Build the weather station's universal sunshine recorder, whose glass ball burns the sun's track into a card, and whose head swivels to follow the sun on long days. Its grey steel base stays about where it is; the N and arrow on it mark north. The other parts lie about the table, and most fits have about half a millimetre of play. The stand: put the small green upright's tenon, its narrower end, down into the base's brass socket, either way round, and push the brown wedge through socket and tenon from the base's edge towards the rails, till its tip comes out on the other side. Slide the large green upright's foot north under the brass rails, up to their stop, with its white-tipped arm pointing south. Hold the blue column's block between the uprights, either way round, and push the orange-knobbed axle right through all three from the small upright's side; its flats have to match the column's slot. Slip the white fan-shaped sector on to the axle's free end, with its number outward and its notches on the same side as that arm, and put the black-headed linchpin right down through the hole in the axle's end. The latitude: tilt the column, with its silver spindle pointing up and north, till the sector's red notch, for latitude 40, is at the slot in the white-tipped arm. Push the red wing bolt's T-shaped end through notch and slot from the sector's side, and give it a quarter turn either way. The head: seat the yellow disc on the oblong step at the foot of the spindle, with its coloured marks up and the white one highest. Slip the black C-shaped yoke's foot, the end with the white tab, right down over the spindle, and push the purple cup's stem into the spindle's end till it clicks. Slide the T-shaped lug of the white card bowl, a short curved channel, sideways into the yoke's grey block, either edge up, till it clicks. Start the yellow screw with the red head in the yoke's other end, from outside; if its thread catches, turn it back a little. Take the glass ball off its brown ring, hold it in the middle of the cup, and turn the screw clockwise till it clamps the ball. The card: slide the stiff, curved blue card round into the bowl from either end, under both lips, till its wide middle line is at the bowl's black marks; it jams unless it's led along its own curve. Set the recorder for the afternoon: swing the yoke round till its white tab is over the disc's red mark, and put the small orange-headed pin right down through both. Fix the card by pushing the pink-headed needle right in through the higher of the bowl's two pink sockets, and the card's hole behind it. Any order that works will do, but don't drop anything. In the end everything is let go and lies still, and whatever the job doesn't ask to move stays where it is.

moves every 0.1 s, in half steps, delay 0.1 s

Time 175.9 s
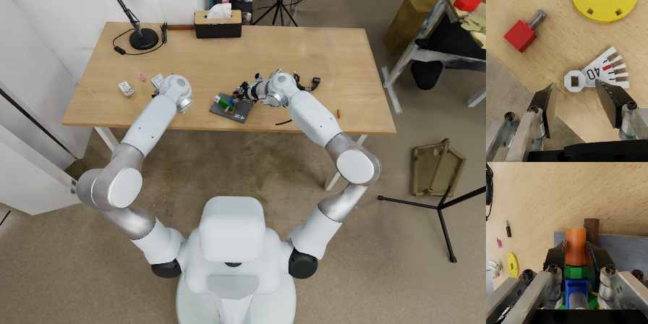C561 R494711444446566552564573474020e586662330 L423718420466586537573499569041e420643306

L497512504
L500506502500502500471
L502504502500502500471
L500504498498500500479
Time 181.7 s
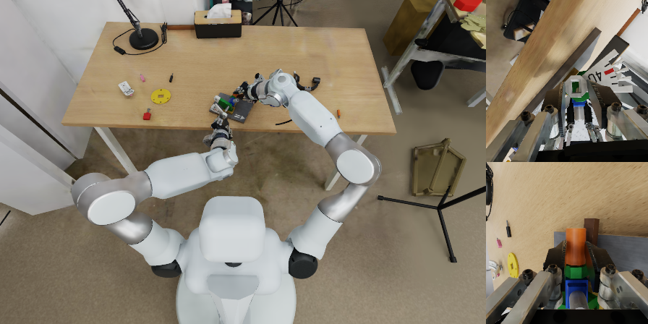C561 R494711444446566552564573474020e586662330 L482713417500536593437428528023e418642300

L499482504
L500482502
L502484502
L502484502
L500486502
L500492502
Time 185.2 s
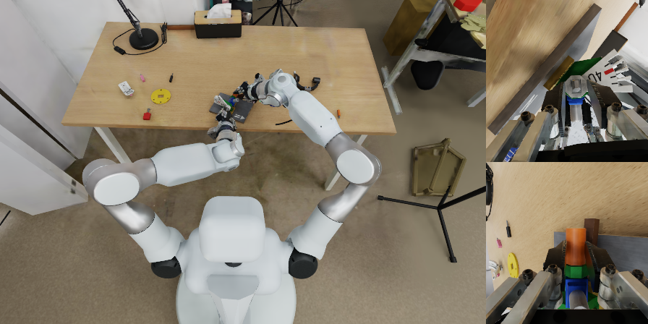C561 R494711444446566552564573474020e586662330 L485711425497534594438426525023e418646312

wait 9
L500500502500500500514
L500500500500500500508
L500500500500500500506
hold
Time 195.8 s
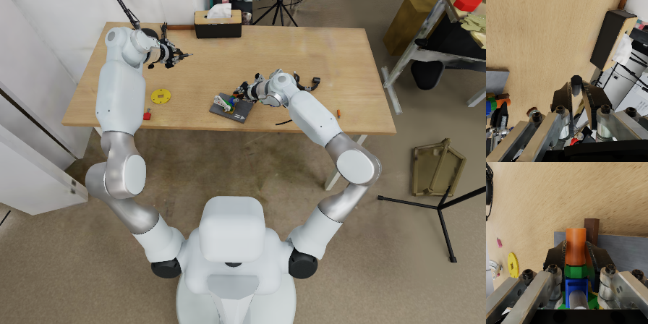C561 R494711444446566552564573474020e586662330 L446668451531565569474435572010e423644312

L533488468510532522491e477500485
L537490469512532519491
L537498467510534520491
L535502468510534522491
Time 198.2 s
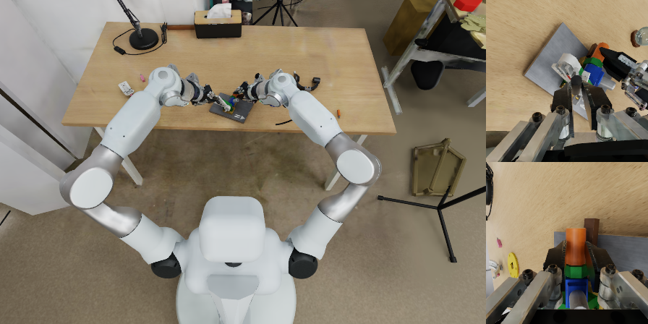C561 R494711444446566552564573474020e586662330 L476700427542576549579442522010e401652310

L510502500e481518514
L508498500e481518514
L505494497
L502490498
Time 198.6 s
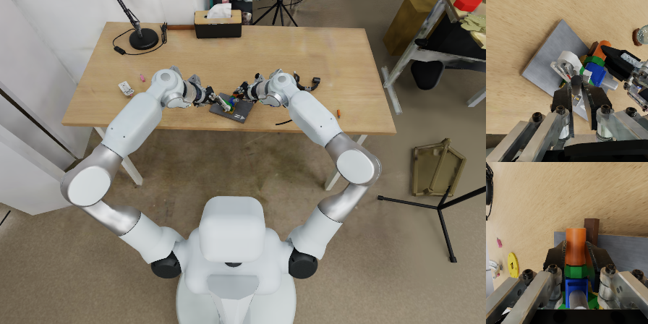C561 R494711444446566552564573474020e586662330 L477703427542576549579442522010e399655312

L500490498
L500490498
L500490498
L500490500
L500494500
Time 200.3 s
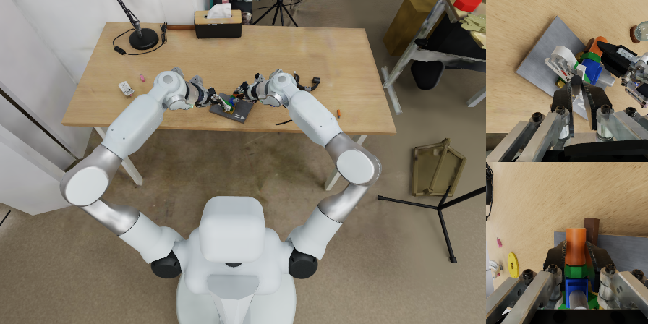C561 R494711444446566552564573474020e586662330 L479703426542576550579443520010e397657314

L507510497
L507508497e494510509
L507506497e494510509
L507506497
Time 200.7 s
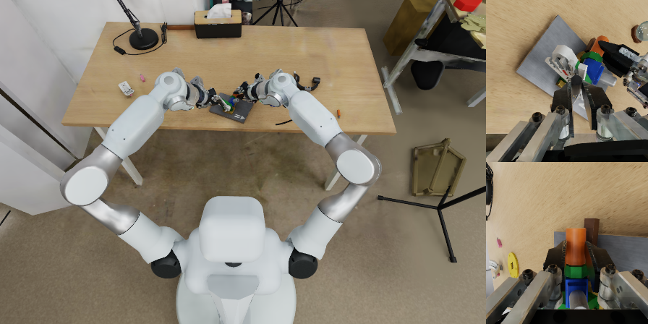C561 R494711444446566552564573474020e586662330 L479703426542576550579443520010e396657314

L505506497
L505504497
L505504497
L504502499
L504502499
L502502498
L502500498
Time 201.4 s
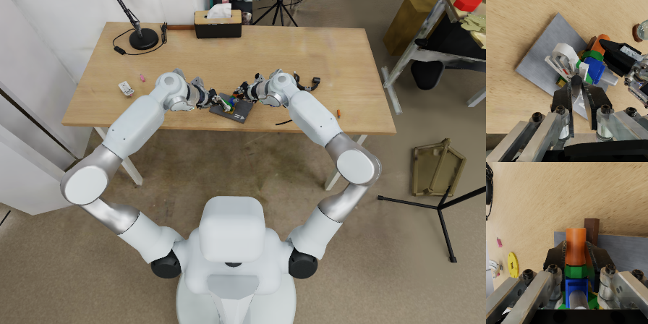C561 R494711444446566552564573474020e586662330 L480704426542576550579443520010e396658315

hold
hold
hold
L500500498
L503502496
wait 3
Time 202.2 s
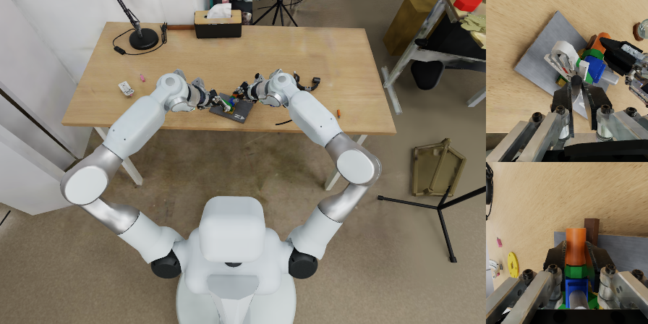C561 R494711444446566552564573474020e586662330 L480705426542576550579443520010e396658315

hold
L502502498500500502491
L507506497
L509508498
L505506497
L502502498
hold
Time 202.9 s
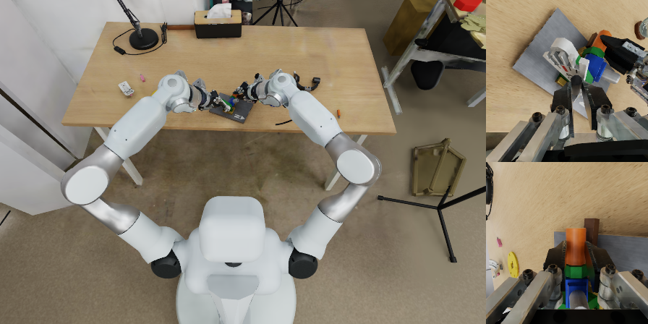C561 R494711444446566552564573474020e586662330 L481705425541576550580443521010e396658315

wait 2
L500500498500500500520
L500500500500500500520
L498500502500500500516
L491498506500498500505
L477478493500496498500
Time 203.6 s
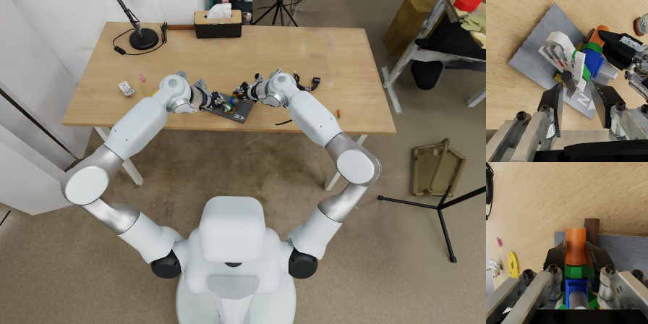C561 R494711444446566552564573474020e586662330 L482705424542576549580443520028e396658314

L466460479498494498500
L459466479498484487500
L459488490496476479500
L453508492493472476500e450528474
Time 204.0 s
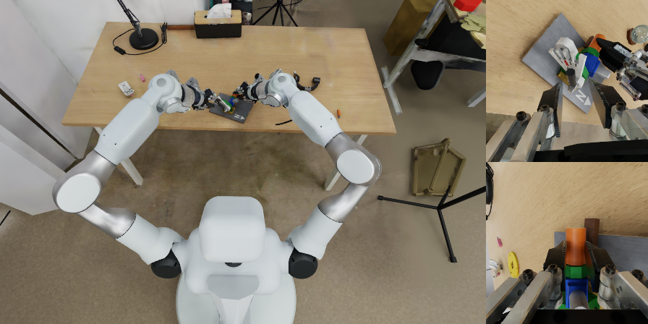C561 R494711444446566552564573474020e586662330 L476700422543574552574438527028e392659309

L457508491493470476500
L459506492493470476515
L459506492493472476515
L457508491493472474511
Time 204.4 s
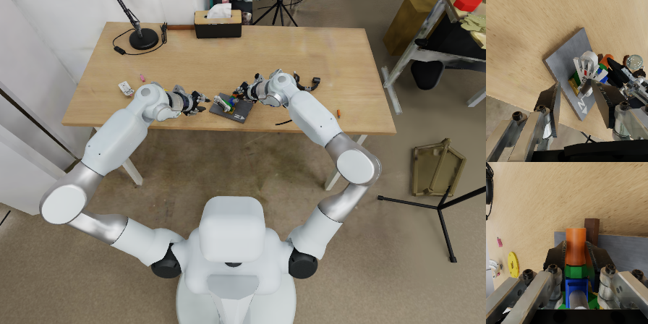C561 R494711444446566552564573474020e586662330 L467700420544569557554429545036e383664303

L455506491493470474500
R500500500500502498490 L457508491493470476500
R500500500499502496490 L459506492493470476500
R500500500497500493490 L459506492493472474500
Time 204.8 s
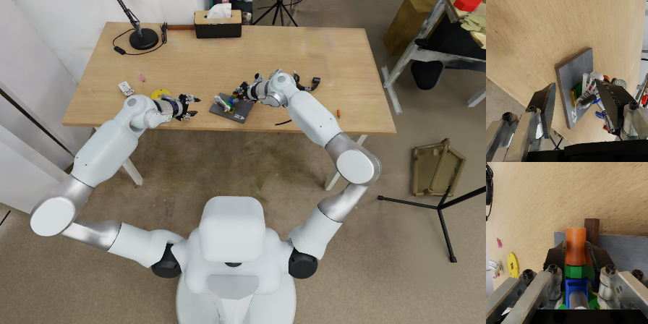C561 R494711444446567552564572473020e586662330 L458701419543564564529423558043e375670297

R500500500497498493490 L456506493493472474500
L456508493493470474500
L459506492493470476500
L459506492493472476500
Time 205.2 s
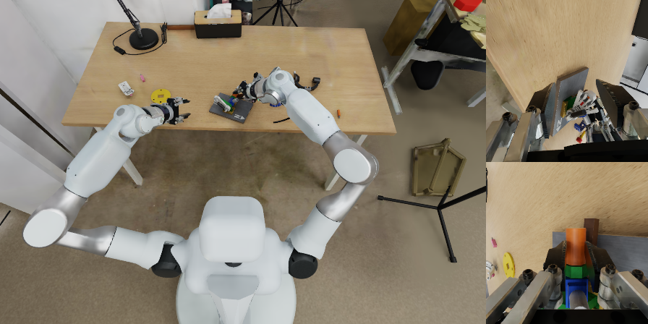C561 R494711444448569551566570473020e584661330 L450702419541560569504423564043e370677293

L456504493493472474500
L456506493493470474500
L457506491493470474500
L459506492493472476500e490518471
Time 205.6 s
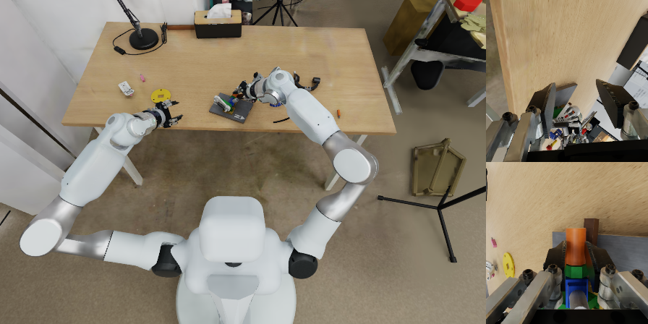C561 R494711444448569551567570473020e584661330 L440703417535556575472430565043e365685288

L456506493493470476500e494512470
L455504493493470476500
L457506491493470474500
L456508493493470474500e504490462
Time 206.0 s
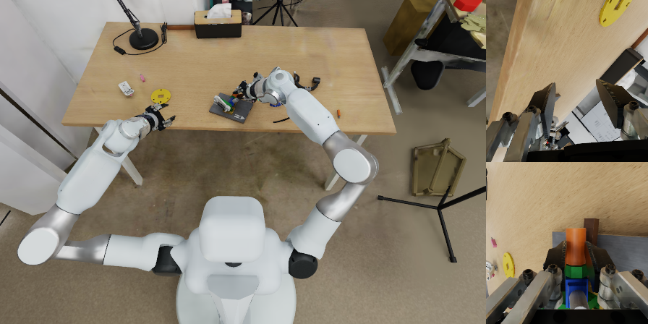C561 R494711444448569551567570473020e584661330 L432704416529554579449439561043e363689284

L457506491493470476500
L451504492494470478500
L452504494495470476500
L453506492493470476500e520468461
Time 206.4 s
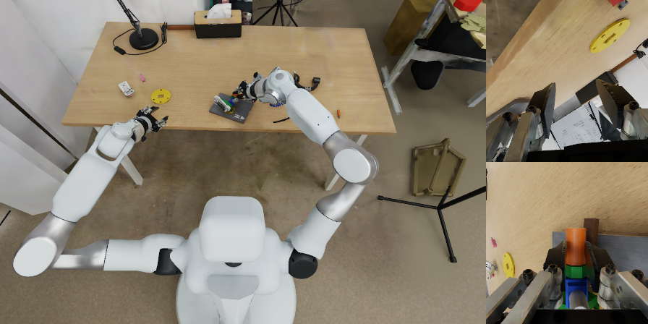C561 R494711444448569551567570473020e584661330 L422705415521553582424456548043e364685275

L453506492493470476500e519468465
L450504494493470476500
L452506494493470476500
L452504494493470476500e528462471
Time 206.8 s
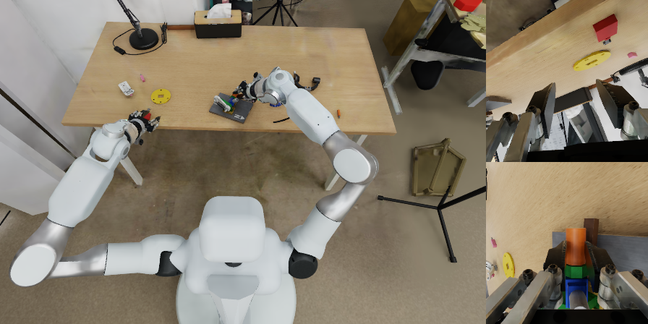C561 R494711444448569551567570473020e584661330 L413706413514555583409475532043e368681269

L452504494493470476500e542444466
L446502495493468476500
L450504494494470478500
L468500498497482487500e541454480
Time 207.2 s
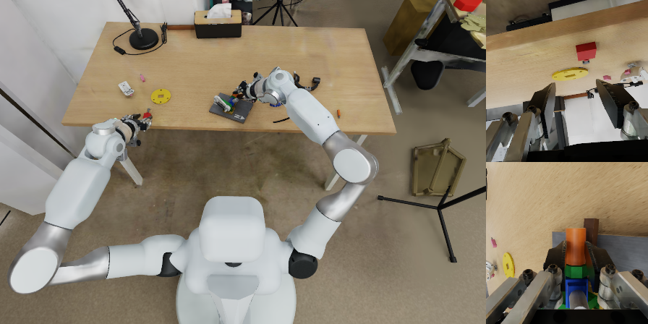C561 R494711444448569551567570473020e584661330 L404707412506558582401493512043e373673264

L484510499499492494500e542454484
L486520499498494498500
L495528497
L498520500498498498500
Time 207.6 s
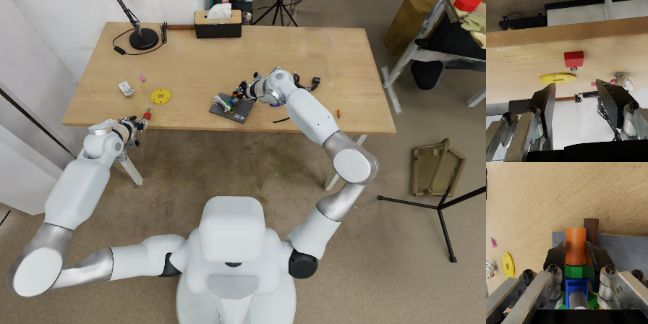C561 R494711444448569551567570473020e584661330 L401709411504558581400498506043e379667262

L496520499e527472495
L496520499498496498500e534466493
L495520497
L496520497
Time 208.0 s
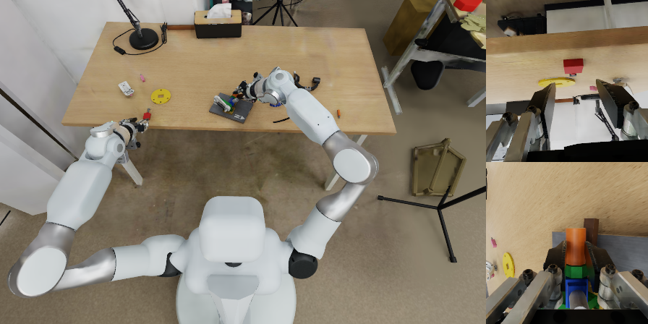C561 R494711444448569551567570473020e584661330 L400712411503558581400500504043e382663261

L496512499
L498506500e510490500
Le513488498
hold
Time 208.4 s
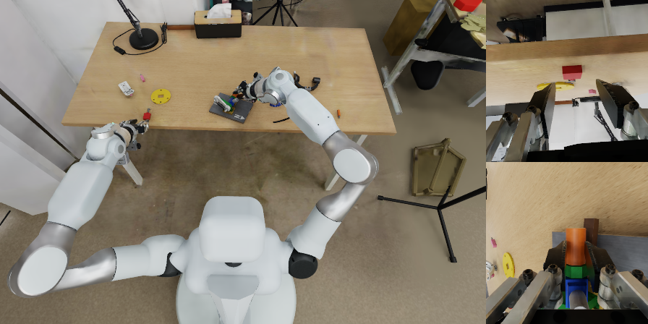C561 R494711444448569551567570473020e584661330 L400714411502558581400500503043e383663261

L500506500
L500504500
hold
hold
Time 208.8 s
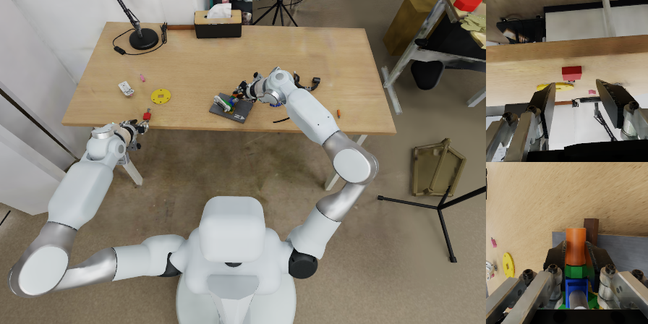C561 R494711444448569551567570473020e584661330 L400714411502559581400500503043e384662261

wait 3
L502510511
L504518521
L504518521
L501512516
L499508514e509488514
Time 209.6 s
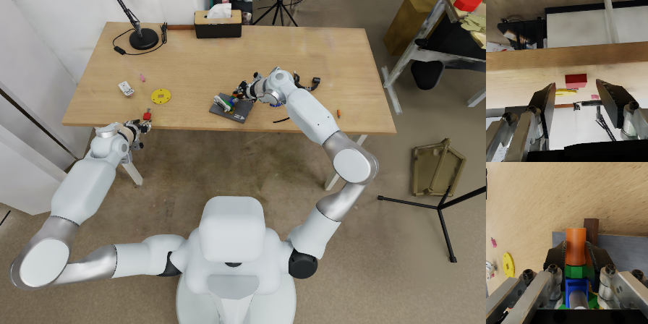C561 R494711444448569551567570473020e584661330 L401718414503559581400500504043e383661265

L499508514e512486513
L498506512500500498500
L498506512
L497506514
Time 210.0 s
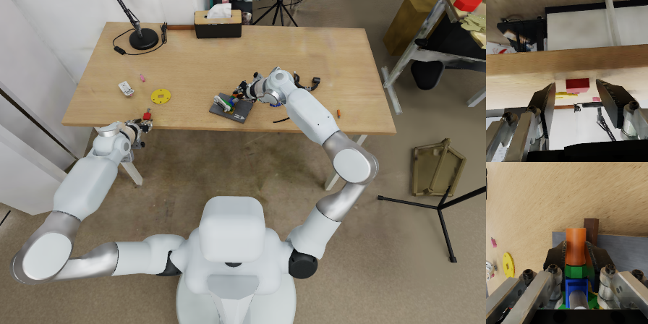C561 R494711444448569551567570473020e584661330 L401720417503559581400500504043e384660267

L500504512
L501502506500500500470
L500502502500500500470
L500502500500500500479
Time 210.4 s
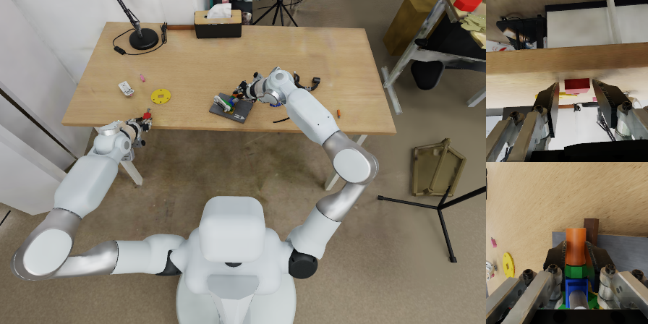C561 R494711444448569551567570473020e584661330 L401720419504558581400501504030e384660269

L500502498500500502489
L500502498500500502489
L500502498500500500489
hold
Le506494501
Le506494501
hold
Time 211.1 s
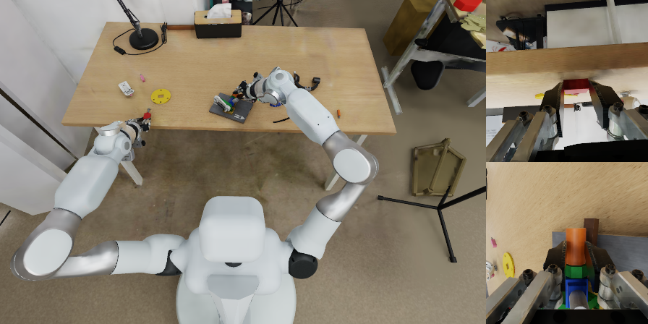C561 R494711444448569551567570473020e584661330 L401720419503558581400501504025e384660269

hold
hold
L508478500500500502490
L516452499500502502490
L541452498502506509490
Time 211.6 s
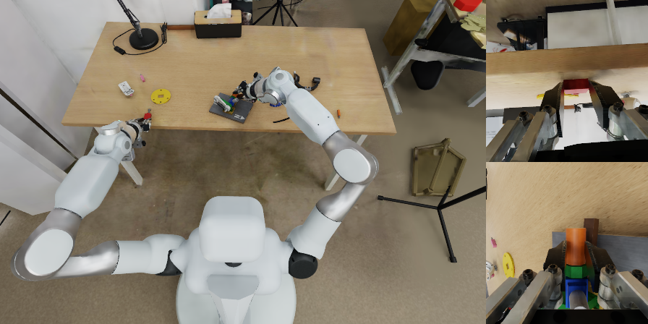C561 R494711444448569551567570473020e584661330 L402719418504559580400501504025e385659269

L558462497506510511490
L573478494503512513490
L573482494503512513490
L575484495503512513490
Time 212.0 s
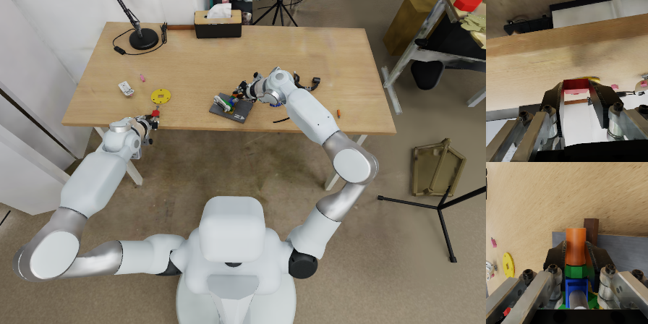C561 R494711444448569551567570473020e584661330 L414713417505558581401493510025e390655268

L575488493503512513490
L550488496504508509490
L550490496502508509490
L562486494502508511490
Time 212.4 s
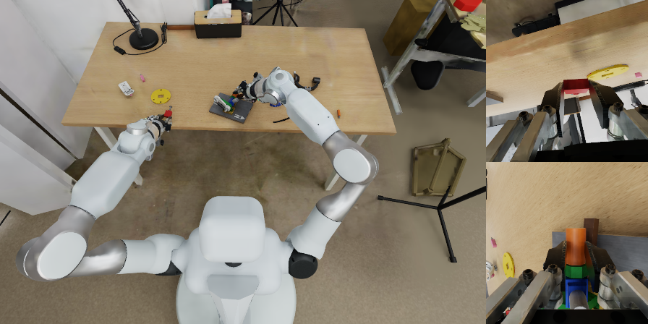C561 R494711444448569551567570473020e584661330 L426712415506558581403486517025e395651269

L577484493503512513490
L550488496504508509490
L550490496502508509490
L564486495504510511490
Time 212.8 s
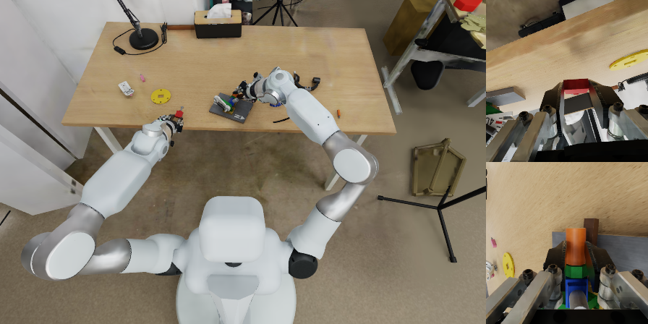C561 R494711444448569551567570473020e584661330 L438710414507557582405479523025e400648270

L577484493503512513490
L550490496502508509490
L549490498502508509490
L562488496504510511490
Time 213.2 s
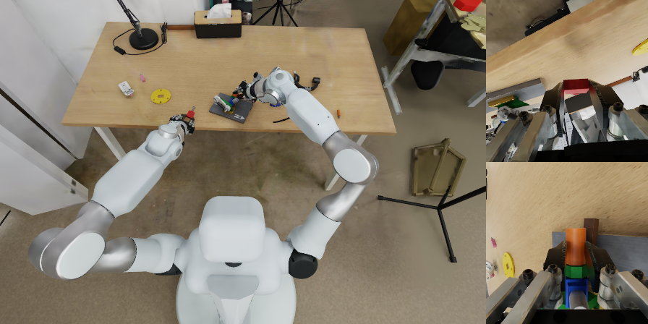C561 R494711444448569551567570473020e584661330 L450709412508557582408472529025e406645271

L571486494504512511490
L550488496503508507490
L540490506503506507490
L536490511503504507490
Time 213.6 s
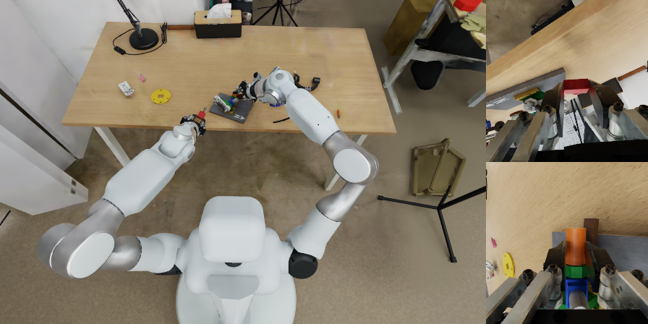C561 R494711444448569551567570473020e584661330 L461708411510557582412467534025e412642272

L534488513503504505490e509494524
L528488512e500498522
L518490510
L514490511
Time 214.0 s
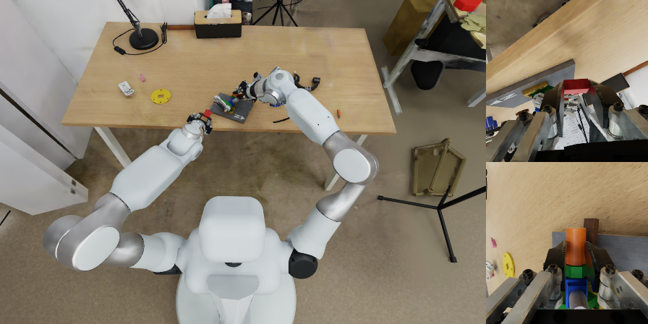C561 R494711444448569551567570473020e584661330 L466707413510556582414464535025e414641276

L511490515
L511492517
L511492518502502500490e496500522
L511490518e494502521
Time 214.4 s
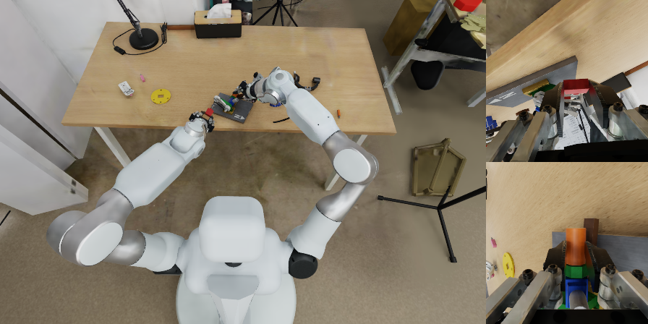C561 R494711444448569551567570473020e584661330 L468707415510557582414464536025e415641278

L509490514
L507490507
L503492505
L503492505
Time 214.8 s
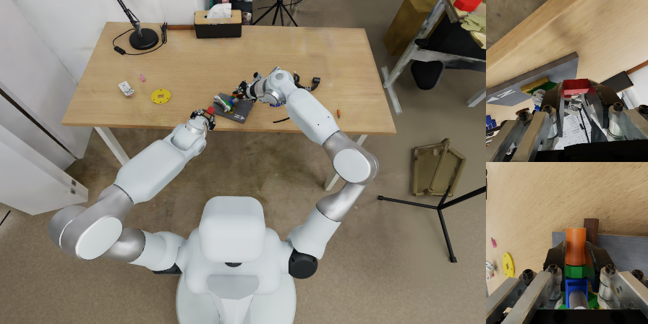C561 R494711444448569551567570473020e584661330 L468707417511557582414464536025e414641281

L503492505
L504492503
L504494503
L502496502
L502496500
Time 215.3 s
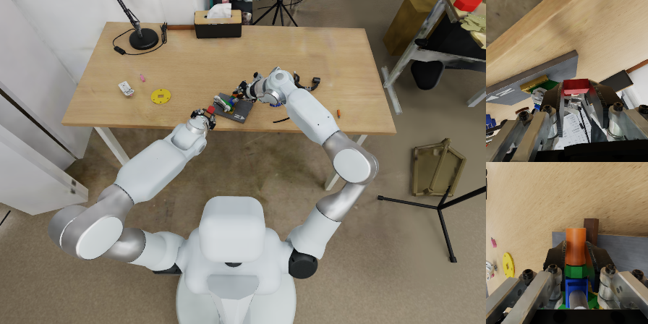C561 R494711444448569551567570473020e584661330 L469707417511556582414464536025e414641281

hold
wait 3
L501500506
L503498513502500502490
L504500511
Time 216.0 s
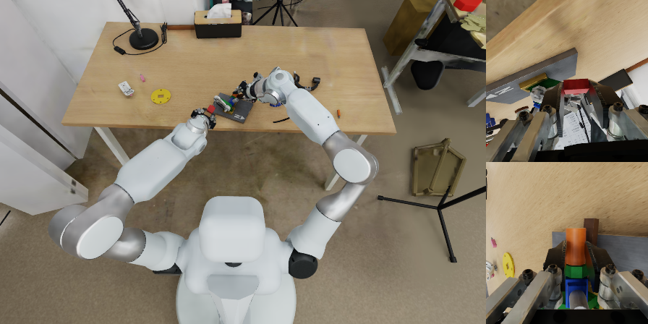C561 R494711444448569551567570473020e584661330 L469706418511556582414463536025e415641281

L504500509e491504514
L504500509e486504518
L504502509
L503502507
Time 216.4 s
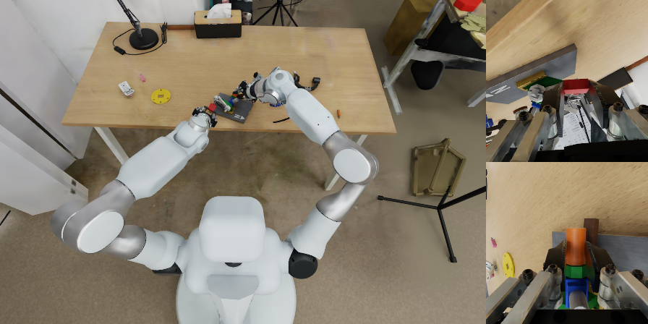C561 R494711444448569551567570473020e584661330 L470706420510555583414462536025e414641284

L501502506
L503502507
L501502504
hold
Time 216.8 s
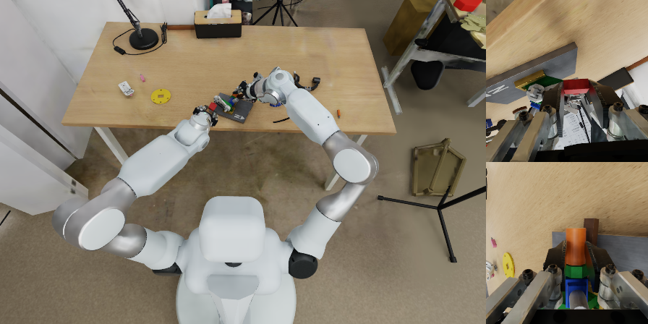C561 R494711444448569551567570473020e584661330 L470706421510556583414462536025e415641286

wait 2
L501500504
L503500507
L503500507
L503500507
L501500504
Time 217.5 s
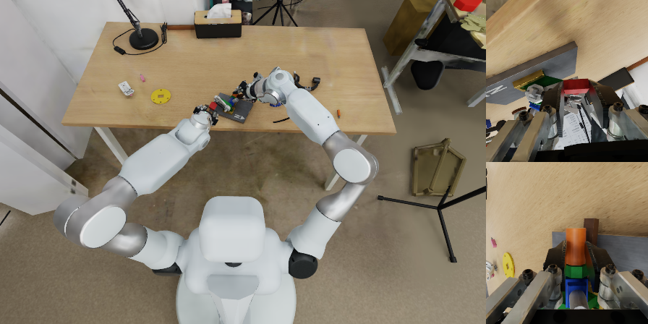C561 R494711444448569551567570473020e584661330 L471706422510556583414462536025e415641287

Le491504506
Le491504506
hold
hold
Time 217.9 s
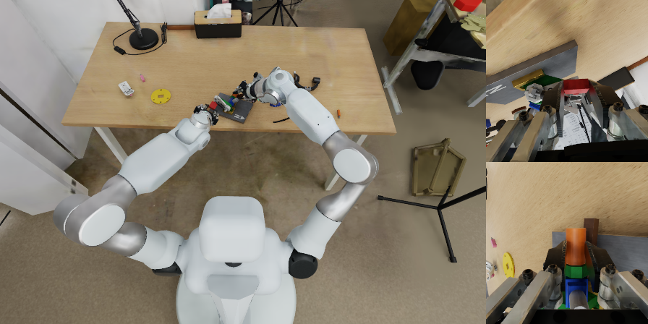C561 R494711444448569551567570473020e584661330 L471706422510555583414463536025e414641288

hold
L503500507
L506500511
L504500509
L504500509
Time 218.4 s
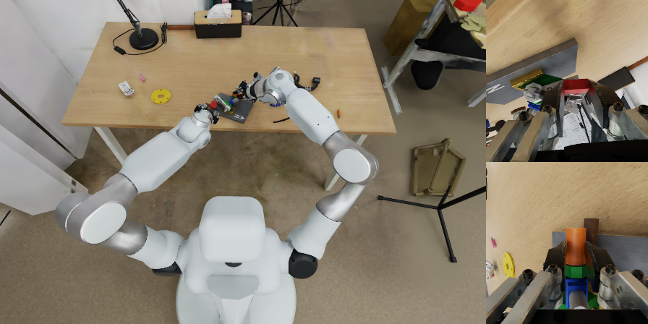C561 R494711444448569551567570473020e584661330 L471706424510556583414462536025e415641289

L506500511
L504500509e491504514
L504500503e488506510
hold
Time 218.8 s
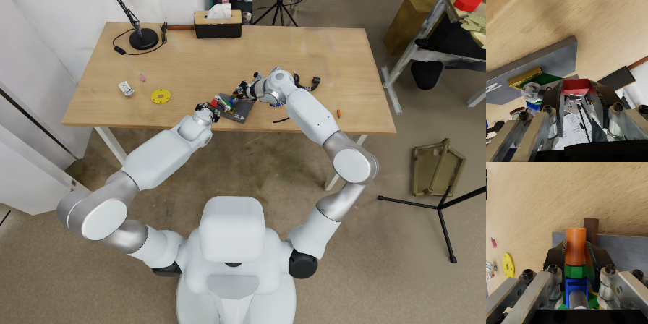C561 R494711444449569551567570473020e584661330 L472706425510556583415462536025e415641290

hold
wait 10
L502500502496500489490
L502502502492500478490
L502502502488502469490
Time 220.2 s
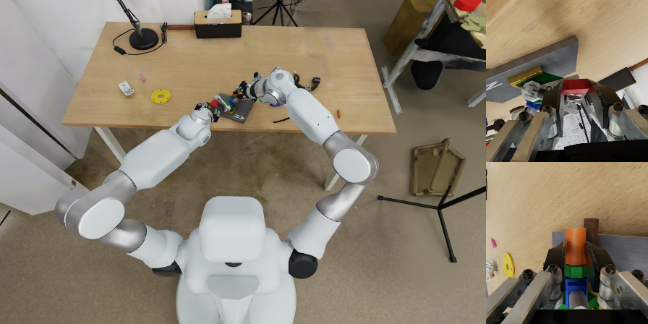C561 R494711444449569551567569473020e584661330 L472706425512557582413467536025e412642291

L502502502486502467490
L502500502484502466490
L504502503486500467490
L504502503486500467490
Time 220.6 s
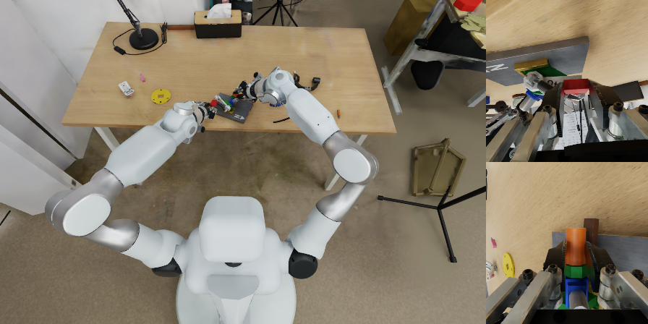C561 R494711444448569551567569473020e584661330 L472706425526560576408491539025e403647293

L502502502486500467490
L502502502486500467490
L502502502486500467490
L502502502484502466490
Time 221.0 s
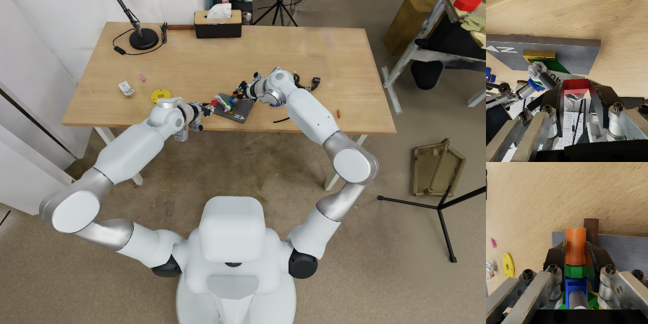C561 R494711444449569551567569473020e584661330 L472706425540559570409516539025e395652295

L502502502484502466490e473522511
L502500502486500467490e476520509
L502502502486500467490
L502502502486500467490
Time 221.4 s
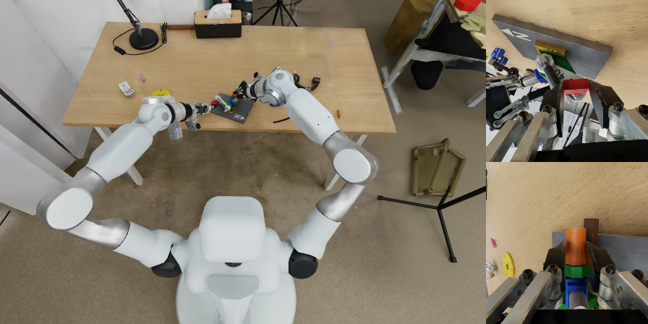C561 R494711444449569551567569473020e584661330 L473706425555555563417541536025e389657297

L502500502486500467490
L502500502486500467490
L500500502486500467490
L500500502486500467490
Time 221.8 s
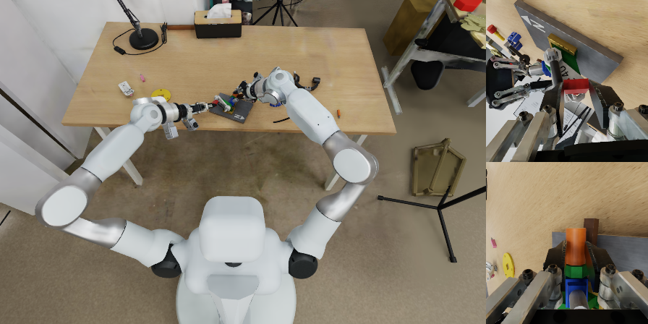C561 R494711444449569551567569473020e584661330 L473706424567546558429563531025e383663300

L500500502486500467490
L500500502486500467490
L500500502484500466490
L500500502484500466490
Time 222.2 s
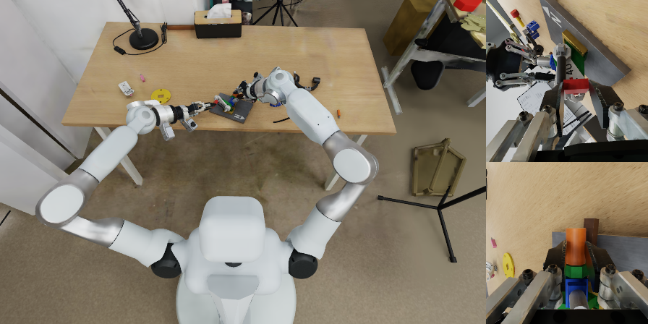C561 R494711444449569551567569473020e584661330 L473706424576536554444579525025e378668302

L500500502486500467490
L500500502488500471490
L500500502489498475490
L500502502495498487490
